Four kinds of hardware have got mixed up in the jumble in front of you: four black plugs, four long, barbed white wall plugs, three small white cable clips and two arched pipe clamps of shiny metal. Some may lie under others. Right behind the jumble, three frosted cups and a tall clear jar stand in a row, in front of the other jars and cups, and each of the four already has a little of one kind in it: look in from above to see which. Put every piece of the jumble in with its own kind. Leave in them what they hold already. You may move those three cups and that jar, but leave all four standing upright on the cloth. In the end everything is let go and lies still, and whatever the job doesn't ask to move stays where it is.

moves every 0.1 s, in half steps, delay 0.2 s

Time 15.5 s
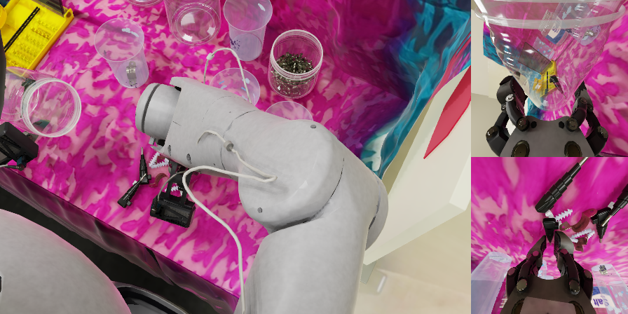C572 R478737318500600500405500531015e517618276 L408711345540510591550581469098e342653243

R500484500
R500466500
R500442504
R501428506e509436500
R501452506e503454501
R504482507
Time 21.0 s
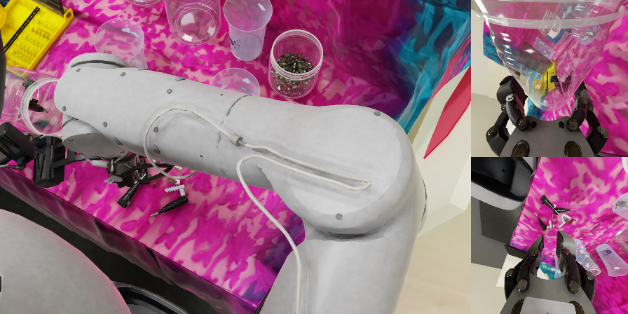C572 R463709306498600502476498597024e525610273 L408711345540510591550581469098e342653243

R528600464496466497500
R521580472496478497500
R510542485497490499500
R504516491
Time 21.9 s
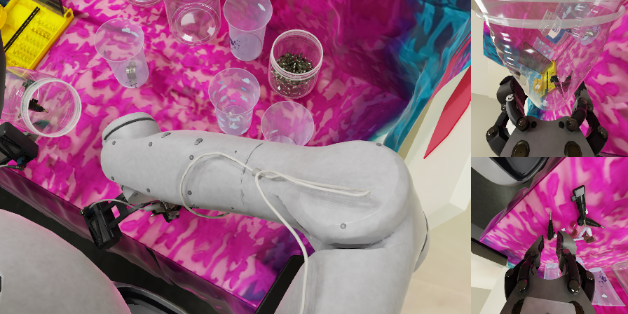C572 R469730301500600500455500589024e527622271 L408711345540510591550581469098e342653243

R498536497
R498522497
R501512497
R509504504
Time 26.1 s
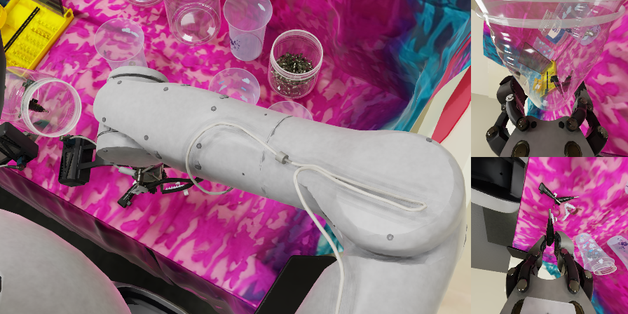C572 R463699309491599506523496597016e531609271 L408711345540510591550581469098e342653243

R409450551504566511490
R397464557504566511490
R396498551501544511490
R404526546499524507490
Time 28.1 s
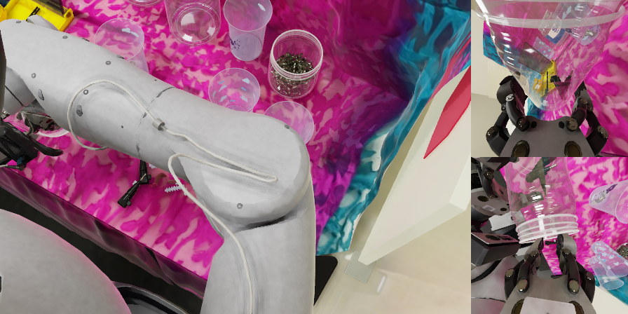C572 R430700328486598515571499570025e505621278 L408711345540510591550581469098e342653243

R514480492
R528462484
R543460471500476496500
R554468461501452493500
R550492466501438490500
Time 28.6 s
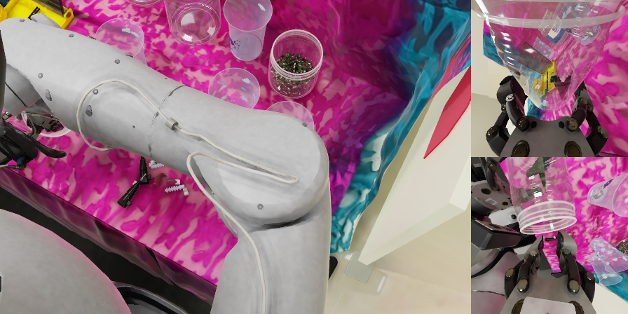C572 R434695325486598513566499575025e510618278 L408711345540510591550581469098e342653243

R543516469501430490500
R534528470501428490500
R533530468501430490500
R531532469501430490500
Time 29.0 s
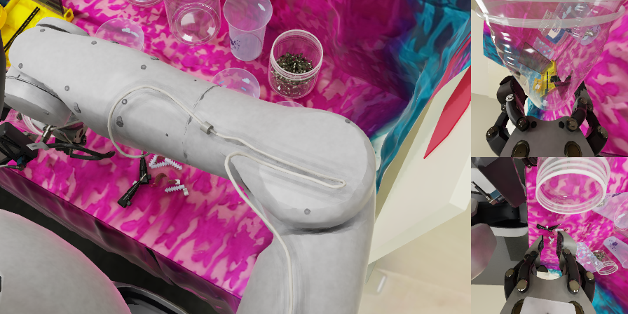C572 R442696318486599508521495598025e517614277 L408711345540510591550581469098e342653243

R531536469503428489500
R529546470502428487500e509526495
R528556468499430487500e504536495
R518582467497432490500
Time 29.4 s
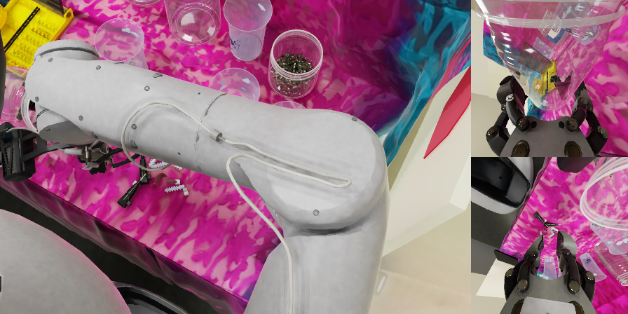C572 R448703312492600504467493594025e519615276 L408711345540510591550581469098e342653243

R520604470498432488500
R514602472496446489500
R506588474495458491500e460508511
R508548489499476494500e471492509
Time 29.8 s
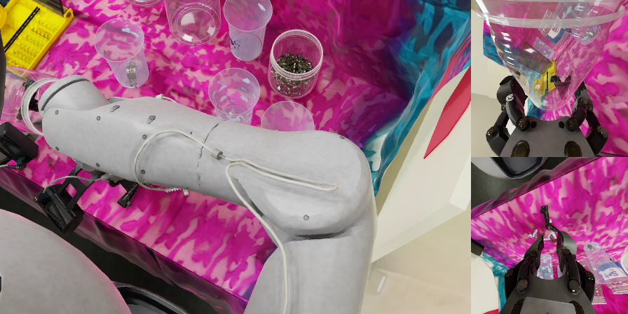C572 R451724306498600500425498566025e516623275 L408711345540510591550581469098e342653243

R508514498500494496500
R505500504
R502500503
hold
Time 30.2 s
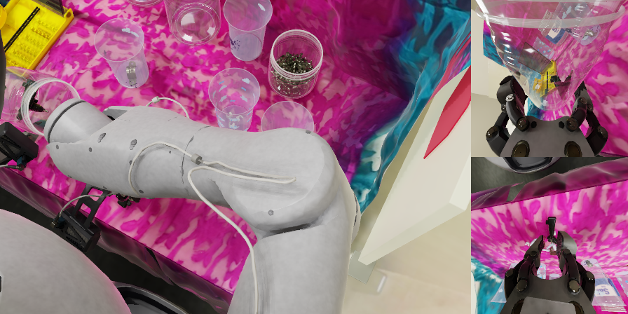C572 R452727306500600499421500561025e513624276 L408711345540510591550581469098e342653243

hold
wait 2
R500516500
R500534500
R499540498
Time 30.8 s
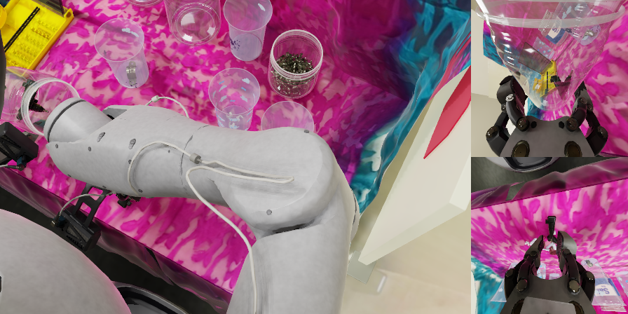C572 R452728306500600500421500561025e512624276 L408711345540510591550581469098e342653243

R496536497e472494507
R496524497e472480511
R504510503
R502502503502498499490
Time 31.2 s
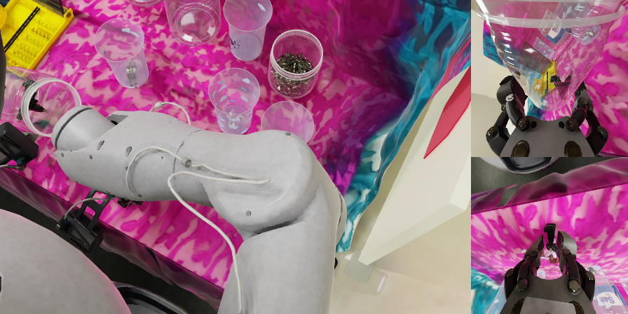C572 R452735306500600499421500561025e509626277 L408711345540510591550581469098e342653243

R498500501503500501490
R499500498502500499494
hold
hold
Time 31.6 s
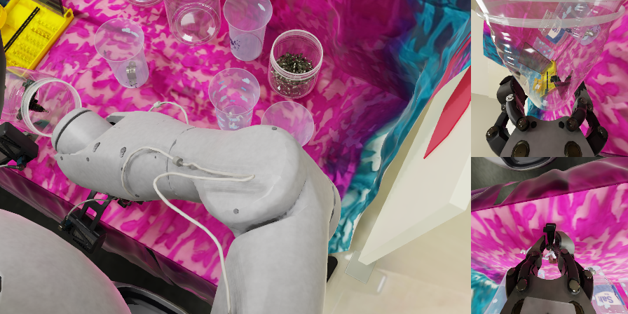C572 R452735306501600501421500561016e508624277 L408711345540510591550581469098e342653243

hold
R500500500500500500495
R500500500500500500495
hold
hold
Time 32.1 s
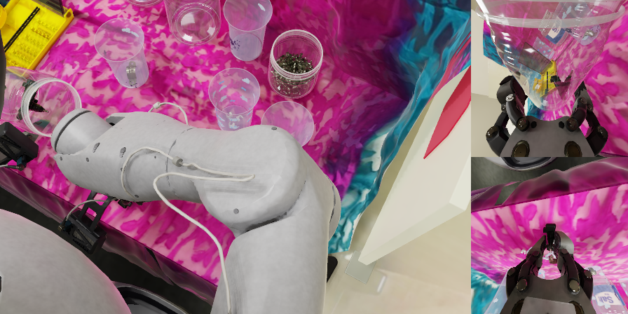C572 R452735306501600500421500561015e508624277 L408711345540510591550581469098e342653243

hold
R500500500500500500486
hold
R500500500500500500487
R500500500500500500487
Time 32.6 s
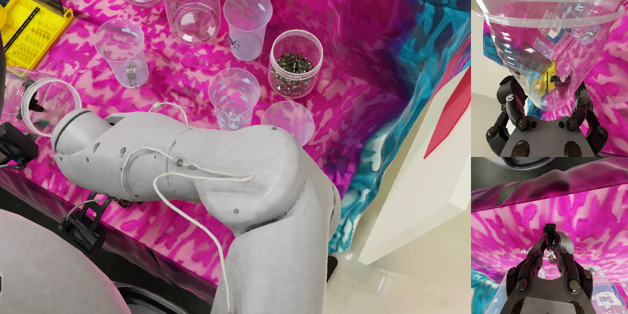C572 R452735306501600500421500561014e508624277 L408711345540510591550581469098e342653243

R500500500500500500487
R500486500
R500472500
R499450503e504450507
R500438504e504436507
R502458508
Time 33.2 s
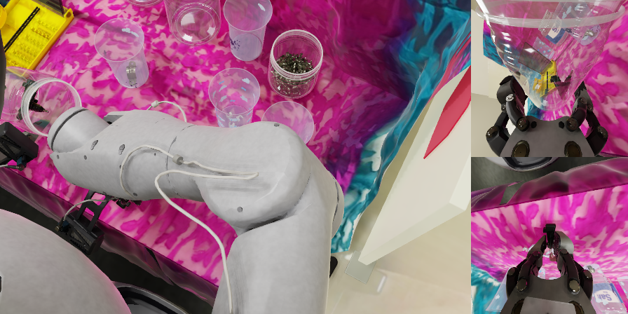C572 R452729305500600499421501561014e508620278 L408711345540510591550581469098e342653243

R501484506
R498498501
hold
hold
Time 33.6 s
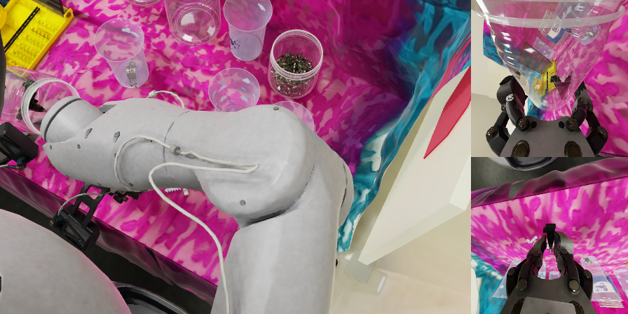C572 R452725306500600500422500563014e510614278 L408711345540510591550581469098e342653243

R497478504500518504490
R495458507502538508490
R497434515502556512490
R498420517502566512490
R497416523504570511490
R493418520501572511490
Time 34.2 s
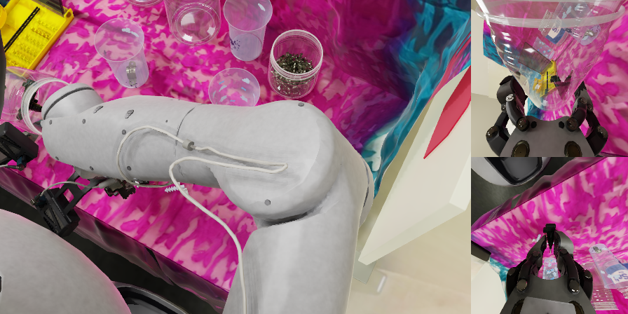C572 R450714307494600502450495586014e514610277 L408711345540510591550581469098e342653243

R491424521500572509490e533494489
R489428525502572508490e529506491
R479440523501572511490
R478448526501570511490
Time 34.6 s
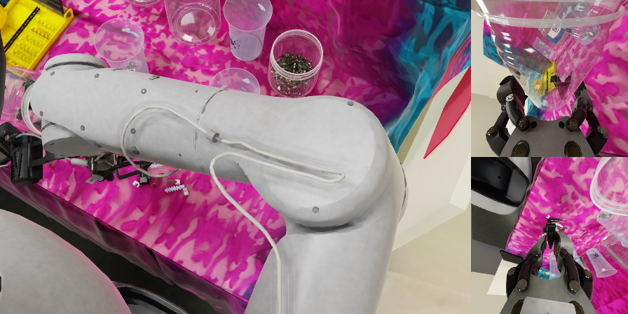C572 R449699312490599508503492600014e519605276 L408711345540510591550581469098e342653243

R476462531502570508490
R476472539502572508490
R458498544502562508490e459538513
R443516550502552508490e440550515
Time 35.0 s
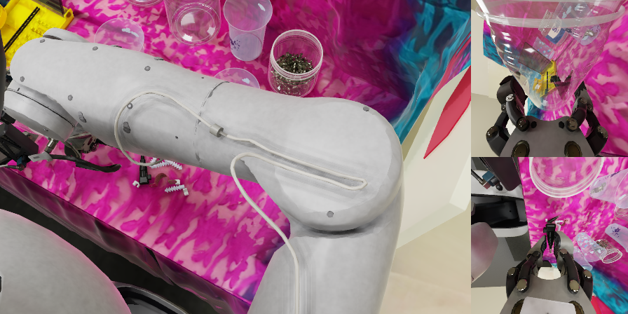C572 R445690318491598515554492584014e517607276 L408711345540510591550581469098e342653243

R436538538498528505490
R439548530499508503490
R458542519
R474532510
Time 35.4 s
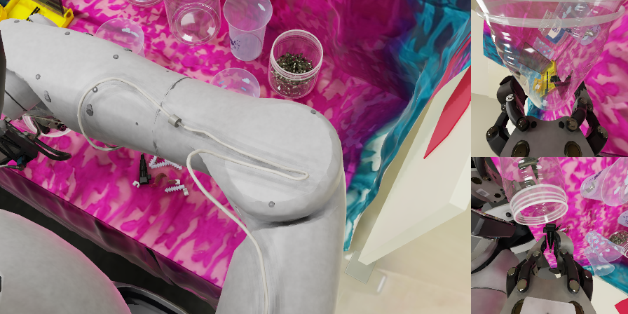C572 R433697328491598518572494569014e507615279 L408711345540510591550581469098e342653243

R488518507
R495510503
R497504504500500500514e497516499
R499502503500500500511e499514498
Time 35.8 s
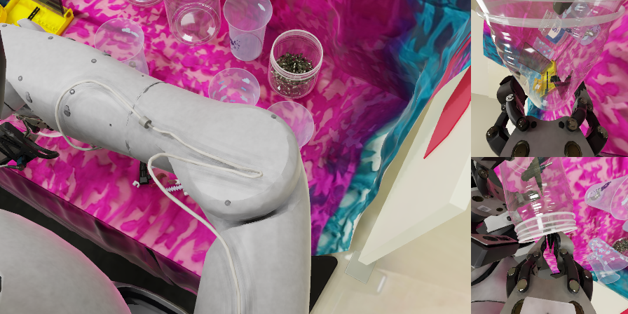C572 R431700329491598518572494569014e502618279 L408711345540510591550581469098e342653243

R497502499498500501508
hold
hold
hold
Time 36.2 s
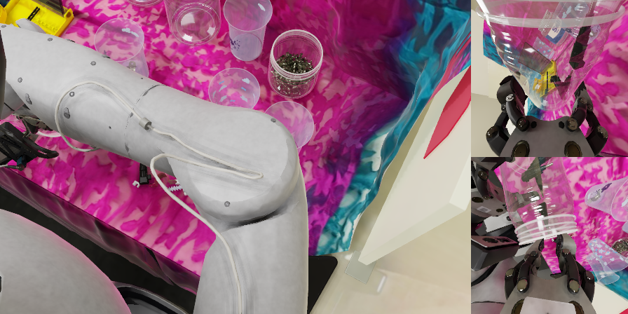C572 R431700329492598518572494569024e501619279 L408711345540510591550581469098e342653243

hold
hold
hold
hold
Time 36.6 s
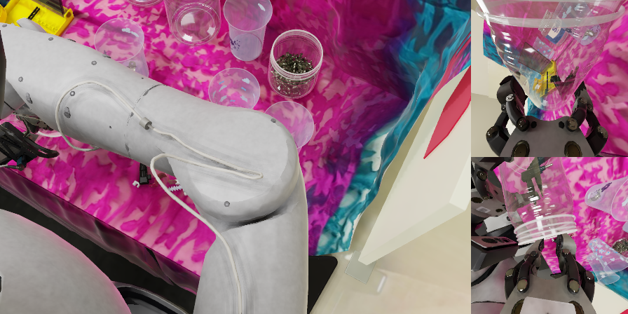C572 R431700329492598518572494569024e503618279 L408711345540510591550581469098e342653243

R511482491
R523464485
R540458485502478499500
R551462485501458497500
R550482495501446493500
R539500504502438492500
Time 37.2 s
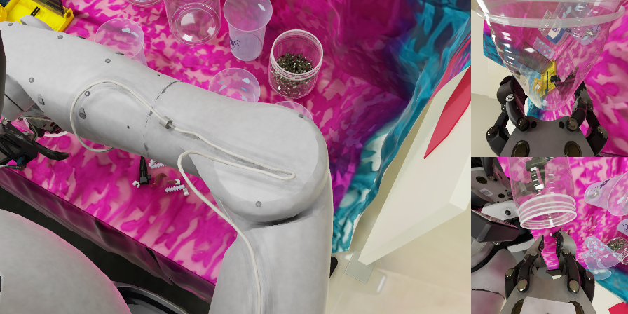C572 R438694325490598515555493583024e509614278 L408711345540510591550581469098e342653243

R530514504502436492500
R528518505501436493500
R527518508501438493500e510512497
R530520509502438492500e510520497
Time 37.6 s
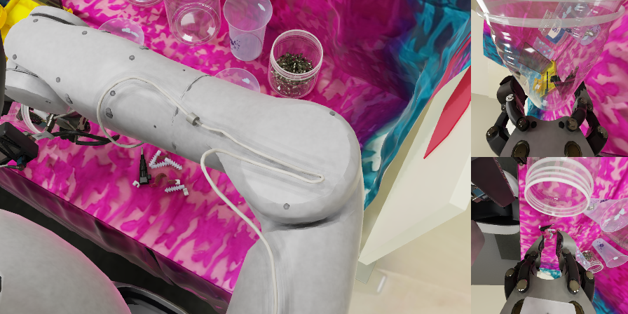C572 R442696325488599510514491599024e514612278 L408711345540510591550581469098e342653243

R523522503499438494500
R522522502499438494500
R524526505501438493500
R522530502501436493500
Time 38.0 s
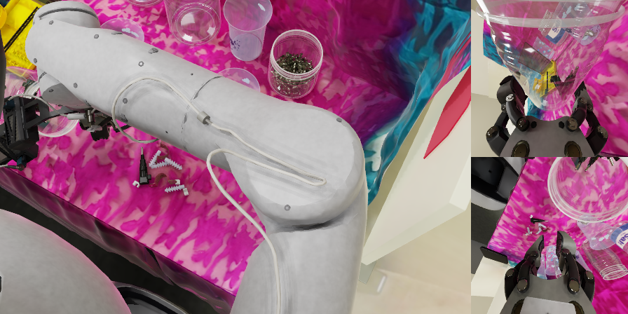C572 R447700326490599506465490593024e514613278 L408711345540510591550581469098e342653243

R521534500499438494500
R530536504500430488500e442424512
R536546507501424486500e443456509
R537556505501418486500e445482508
